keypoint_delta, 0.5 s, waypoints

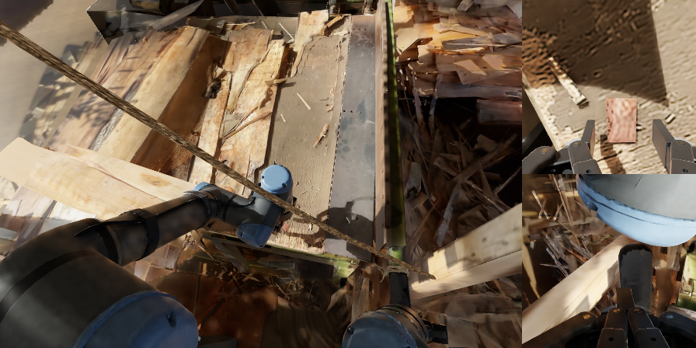R 217 615 14, 44 89 11, -89 41 20, 0. L -25 840 310, 0 100 0, 58 0 82, 52. Camera 861, -10 85 52, 99 12 0

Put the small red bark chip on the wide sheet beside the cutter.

R501501500494502501502498499 L500507500497500496502500503
